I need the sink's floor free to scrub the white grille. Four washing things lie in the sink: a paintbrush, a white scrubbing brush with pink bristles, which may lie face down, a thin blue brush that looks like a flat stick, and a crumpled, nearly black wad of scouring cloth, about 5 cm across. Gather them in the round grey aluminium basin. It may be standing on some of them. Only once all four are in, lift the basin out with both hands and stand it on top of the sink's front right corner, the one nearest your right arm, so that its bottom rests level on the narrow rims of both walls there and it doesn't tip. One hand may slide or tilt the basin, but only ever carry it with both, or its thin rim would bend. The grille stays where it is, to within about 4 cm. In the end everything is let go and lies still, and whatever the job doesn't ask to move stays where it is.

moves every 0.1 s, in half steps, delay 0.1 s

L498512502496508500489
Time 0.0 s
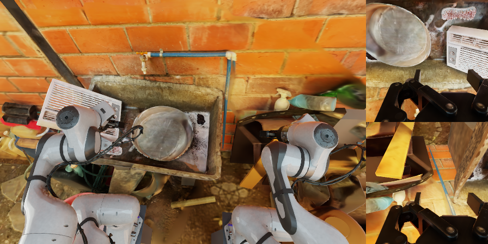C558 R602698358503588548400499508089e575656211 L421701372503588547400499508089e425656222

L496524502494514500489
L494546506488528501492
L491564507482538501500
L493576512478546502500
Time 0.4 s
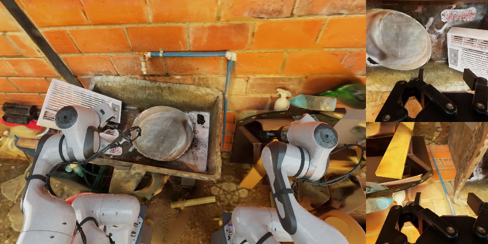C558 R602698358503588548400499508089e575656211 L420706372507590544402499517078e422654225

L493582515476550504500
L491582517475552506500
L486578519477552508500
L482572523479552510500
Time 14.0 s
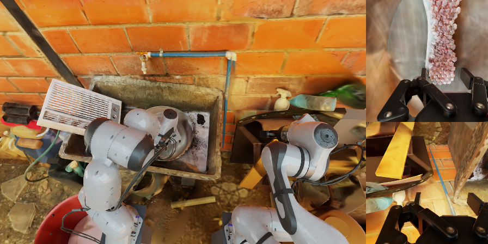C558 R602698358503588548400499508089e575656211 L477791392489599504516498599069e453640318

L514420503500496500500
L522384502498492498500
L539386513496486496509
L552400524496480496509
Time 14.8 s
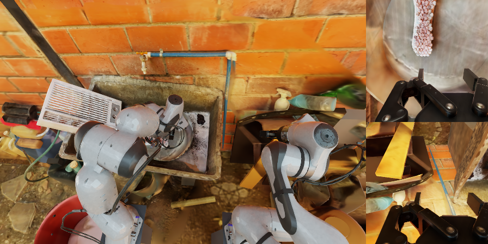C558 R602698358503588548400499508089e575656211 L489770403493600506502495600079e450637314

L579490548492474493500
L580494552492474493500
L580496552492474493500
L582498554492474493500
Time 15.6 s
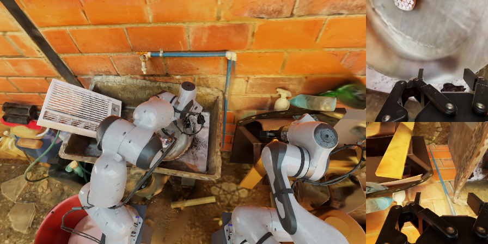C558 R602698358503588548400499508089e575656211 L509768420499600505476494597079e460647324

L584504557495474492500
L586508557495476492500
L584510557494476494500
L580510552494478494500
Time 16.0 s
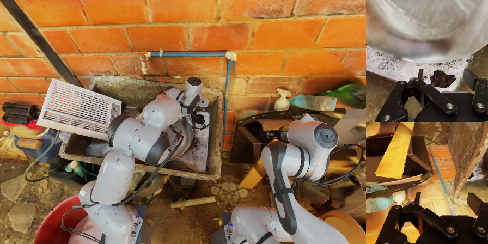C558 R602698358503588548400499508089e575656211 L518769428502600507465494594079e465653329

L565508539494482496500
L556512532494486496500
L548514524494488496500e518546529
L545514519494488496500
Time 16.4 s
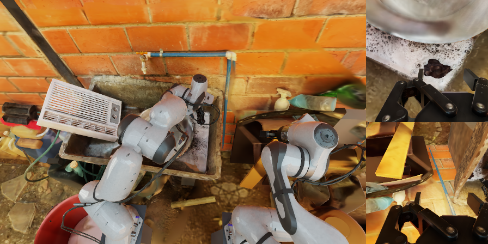C558 R602698358503588548400499508089e575656211 L526771435503600508457495590079e470661334

L539512517494490496500
L529510514494492496500
L525506512494494496500
L523504508494494498500
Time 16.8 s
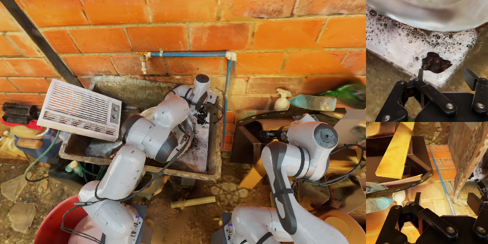C558 R602698358503588548400499508089e575656211 L531774439504600508452495587079e472666337

L524504506494494498500
L526502504494494496500
L524502502494496496500
L520500498494498498500
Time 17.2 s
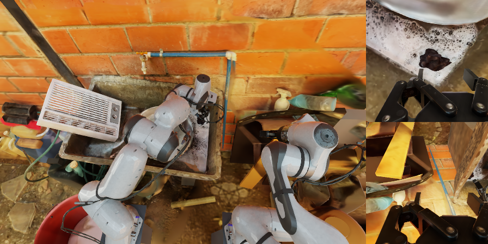C558 R602698358503588548400499508089e575656211 L532775441505599509449494586079e472669339

L516496495494498498500
L515494493494498498500
L513494491492500497500
L511494489492500497500
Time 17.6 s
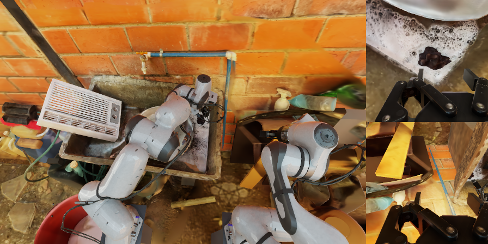C558 R602698358503588548400499508089e575656211 L533775442505599509448495585079e473670339

L509494491494500498500
L506496494
L504500496
hold
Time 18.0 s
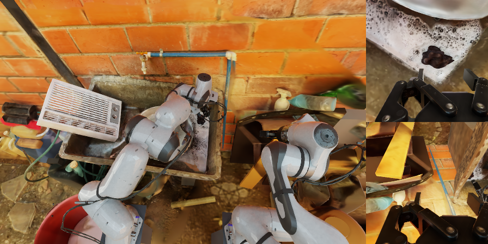C558 R602698358503588548400499508089e575656211 L534775441506600506447498585079e473670339

hold
hold
hold
hold
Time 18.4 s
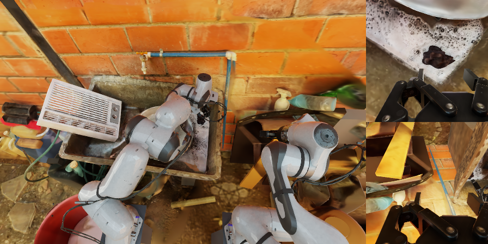C558 R602698358503588548400499508089e575656211 L535775440506600506448498585079e473671339

hold
hold
hold
L498500502500494500500
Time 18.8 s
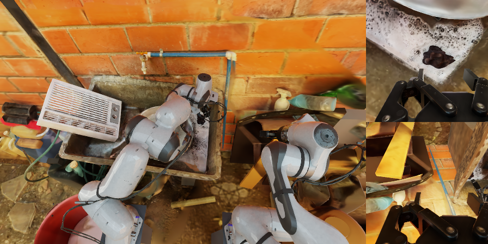C558 R602698358503588548400499508089e575656211 L535775440506600506448498586079e473671339

L498502500498486500500
L496508500496472500500
L496512500494458500500
L496516500492450499500
L498516500492446499500
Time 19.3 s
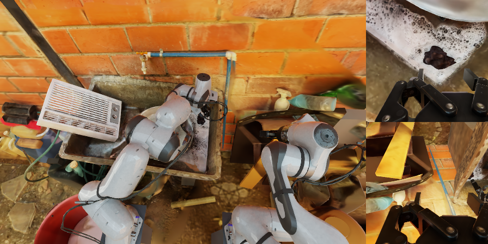C558 R602698358503588548400499508089e575656211 L534776440507600504437501578079e473671340

L498516500492444499500
L498516502492444499500
L498516502492444497500
L496516502492442497500
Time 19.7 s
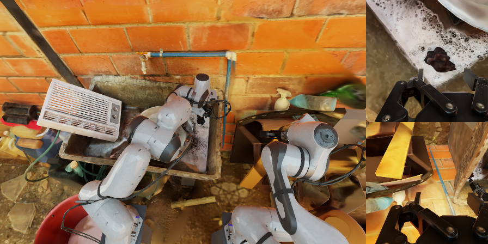C558 R602698358503588548400499508089e575656211 L535778439508600501420506560079e474673340

L496516502492442497500
L498516502492442497500
L498516502492442495500
L498516502494442496500
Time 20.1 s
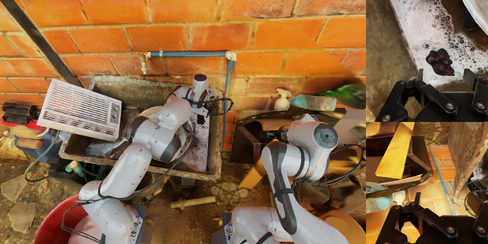C558 R602698358503588548400499508089e575656211 L535780439511599499408511537079e475674340

L498518504496442496500
L498518506496442496500
L498520506498442494500
L498520506500442494500
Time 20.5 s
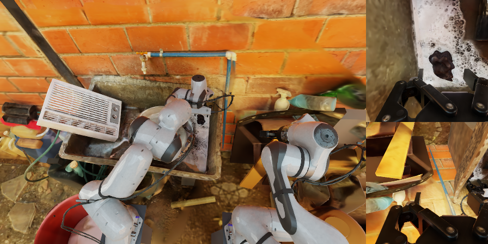C558 R602698358503588548400499508089e575656211 L536782439515599497402515512079e475675341

L498534506502456496500
L498544504504470498500
L498548506504482500500
L498544506504486502500
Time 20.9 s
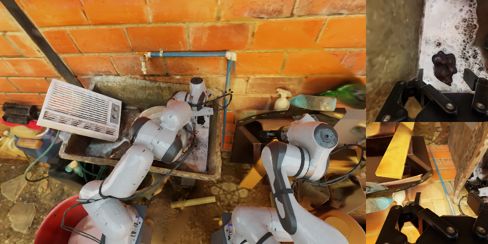C558 R602698358503588548400499508089e575656211 L536787439517598498402517498079e476676341

L497538508504488500500
L501528510506490500500
L503524512506490500500
L503520512506492500500
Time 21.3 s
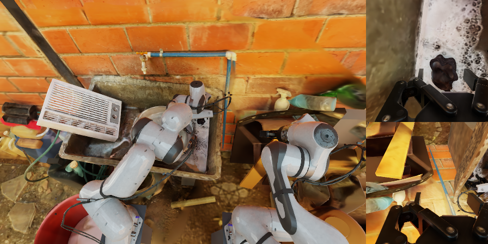C558 R602698358503588548400499508089e575656211 L536792438516599498401516497079e477679341

L505520512506492500500
L505520514506492498500
L505518514506490498500
L505516514504490498500
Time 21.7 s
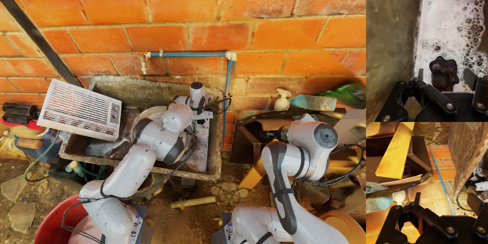C558 R602698358503588548400499508089e575656211 L536794438516599499401516497079e478680341

L505510514504492498500
L505506514504492498500
L503504512504492498460
L503506512504492498460
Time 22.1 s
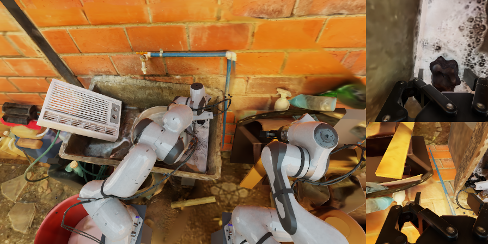C558 R602698358503588548400499508089e575656211 L537795438516599499401516497075e478681342

L501506512504492498460
L501506510504492498460
L502504506502494500460
L500502504502496500460
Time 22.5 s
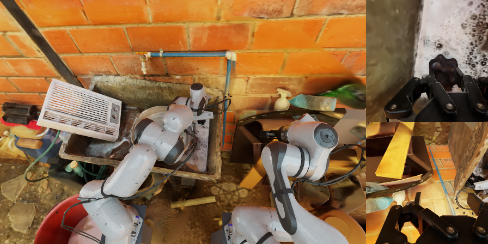C558 R602698358503588548400499508089e575656211 L537795439517599501402517494041e478681342

L500502502502500500461
L498502500500500500461
L496502500500500502461
L496502498
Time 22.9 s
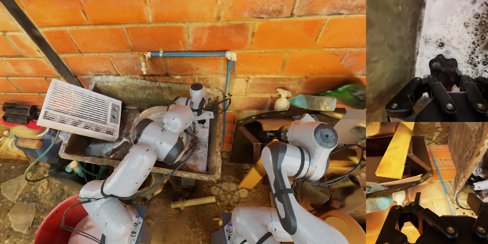C558 R602698358503588548400499508089e575656211 L537795440517598501402517493039e478681342

L496502498
L496502500
L496502500
hold
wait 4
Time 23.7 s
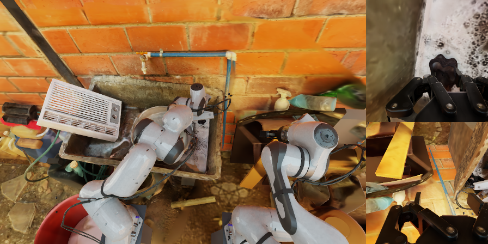C558 R602698358503588548400499508089e575656211 L537795440517599501402517493039e478681342

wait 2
L498486500
L498472500
L496440498500506500490
L494408496500508500490
L479370486498516502490
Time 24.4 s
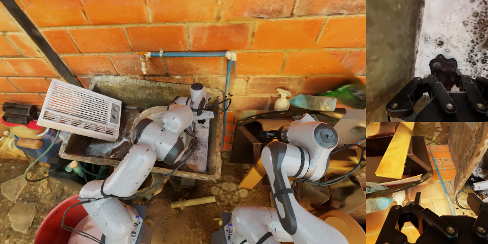C558 R602698358503588548400499508089e575656211 L537794441516599502402516494038e477680342

L464342473498524502490
L435340455496530502490
L442382451496524502490
L423396436494526502490
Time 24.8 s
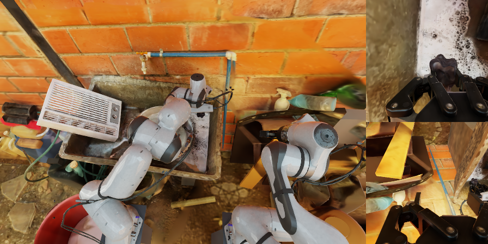C558 R602698358503588548400499508089e575656211 L532773442514599503401514503038e473670338

L417424429494526502490
L408438423494526500490
L404444420494526500490
L425456430496520498490
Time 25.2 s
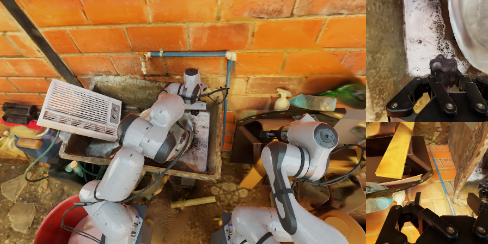C558 R602698358503588548400499508089e575656211 L522766438512599501401512511038e469660334

L425468430496516496490
L423480430498512496490
L415488431498510496490
L432488443500508494490
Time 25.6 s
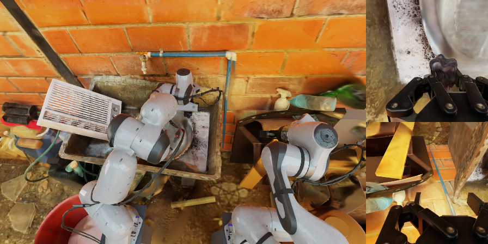C558 R602698358503588548400499508089e575656211 L509765431510599498402510516038e463652330

L436502443500506494490
L438516443502506494490
L432532441502506494490
L448522450502506494490
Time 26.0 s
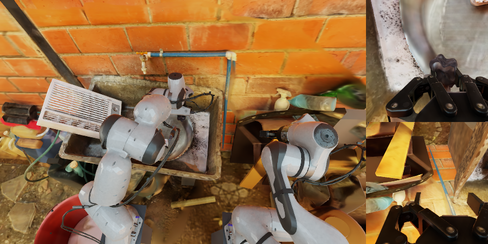C558 R602698358503588548400499508089e575656211 L500769426510600498402510516038e460649327

L461534455501506492490
L475542460501506490490
L483552463501506490490
L490548469501504490490
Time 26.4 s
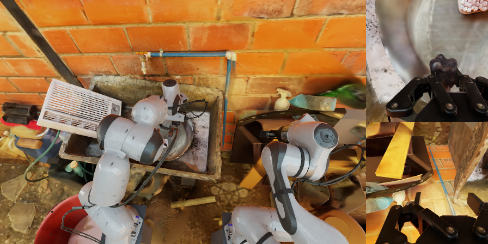C558 R602698358503588548400499508089e575656211 L493776421509600498402509517038e459648327

L500546476501504490490e491504511
L507540485503504490490e493506513
L513534489503504490490
L511528491503504490490
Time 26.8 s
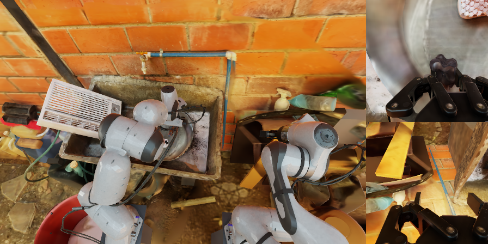C558 R602698358503588548400499508089e575656211 L492784419509600498402509517038e459650329

L511520491501504490490
L513514491501502490490
L513512493501502490490
L512510495503502492490
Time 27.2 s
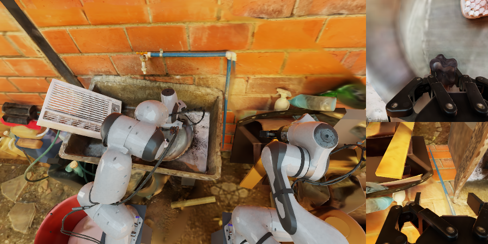C558 R602698358503588548400499508089e575656211 L492788419509600498402510517038e460652331

L512508495503504492490
L512506495503504492490
L512502495501502490490
L512500497501502490523
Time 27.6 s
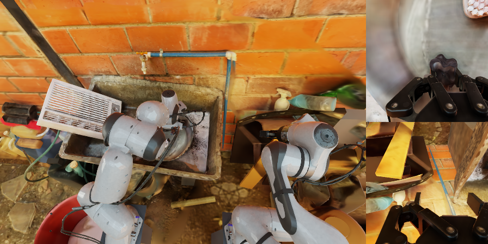C558 R602698358503588548400499508089e575656211 L492790419509600498402509517038e460652332

L512498497501502490523
L512498497501504492523
L512498497503504492515
L512496497503504492505
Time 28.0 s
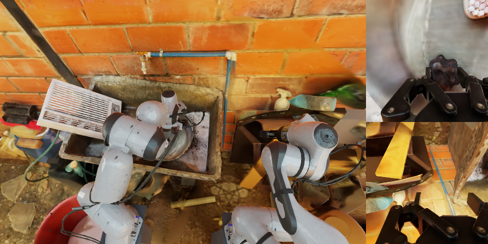C558 R602698358503588548400499508089e575656211 L492791419510599498402510517061e460653332

L508494497503502492500
L504496496
L498496496
L496496494
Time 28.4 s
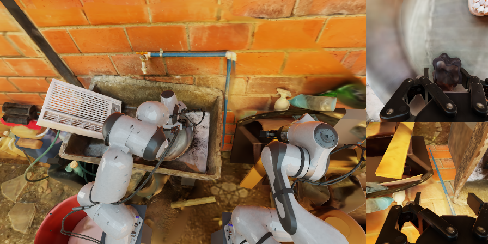C558 R602698358503588548400499508089e575656211 L494791419513599499403513518061e460653332

L498496494
L500494494
L500494494
L500494496
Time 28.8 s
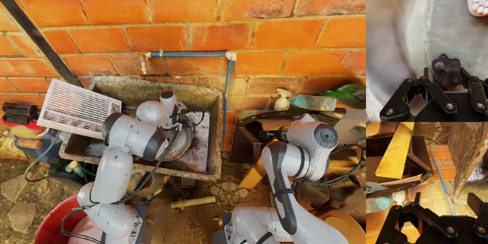C558 R602698358503588548400499508089e575656211 L494791419513599499403513519061e460653332

L500494498
L500496498
hold
hold
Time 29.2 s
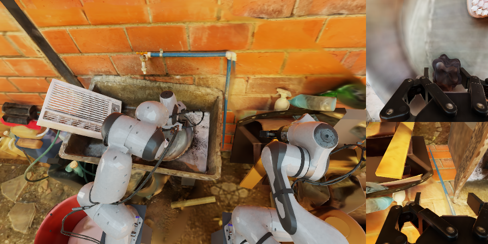C558 R602698358503588548400499508089e575656211 L494790418513599499403513519061e460652331

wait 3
L498480502
L494458502
L496416500500494506500
L494382496499490510500
L523372482498480520490
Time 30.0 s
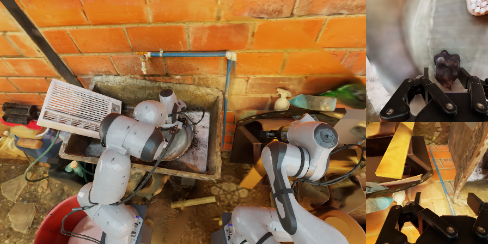C558 R602698358503588548400499508089e575656211 L494782420514599501402513518061e459649328

L555374468498470528490
L573404462498468530493
L579432466498470530500
L566456479500472528500
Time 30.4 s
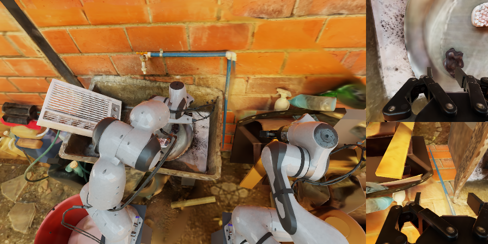C558 R602698358503588548400499508089e575656211 L506765414505600502400505505050e459643319

L539474495500478526500
L526488504500480524500
L519500512500482524500
L517508513500482522500
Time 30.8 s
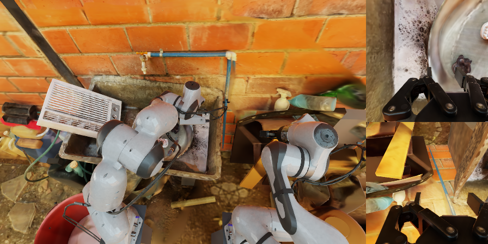C558 R602698358503588548400499508089e575656211 L513762410499600501400499498050e462643316

L517510515500484522500
L515510515500488520500
L511506517500488520500
L509504517503490518500
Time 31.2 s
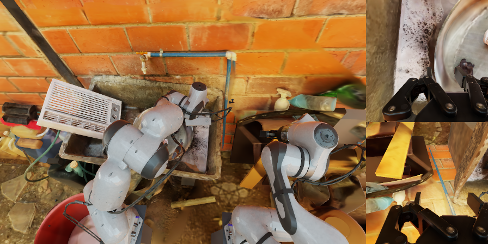C558 R602698358503588548400499508089e575656211 L518763409494600500401494492050e465645317

L507502517503490518500
L507502517503490518500
L503502516503492518500
L498502520503494516500
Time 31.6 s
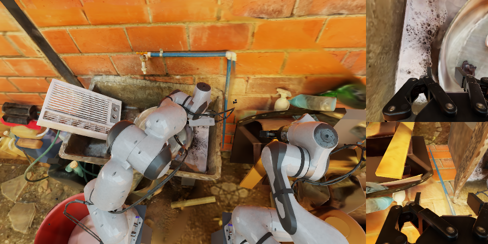C558 R602698358503588548400499508089e575656211 L521763408492600499401492489050e467647317

L492500519503494514500
L488500521503496514500
L488500519503496514500
L488498519503496514500
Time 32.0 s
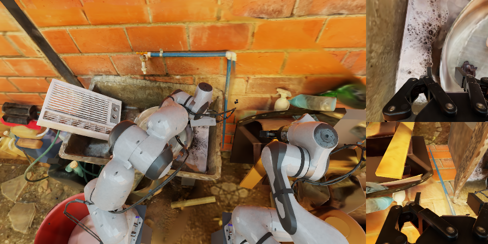C558 R602698358503588548400499508089e575656211 L520764409490600499401490488050e469648318

L495500516503496510500
L499500512501498508500
L500502506
hold
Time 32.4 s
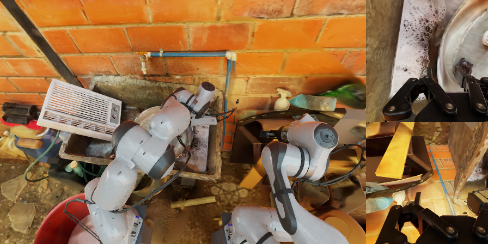C558 R602698358503588548400499508089e575656211 L520764411485599500402485487050e470649318

hold
hold
L498498498
L498498496
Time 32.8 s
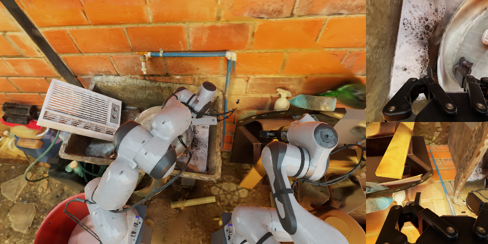C558 R602698358503588548400499508089e575656211 L520764411485599500402485486050e471650318

L500498496
L500498496
L500498496
L500498496
L500498496
L500498496
L500498496
L500498496
L500498496
L500498496
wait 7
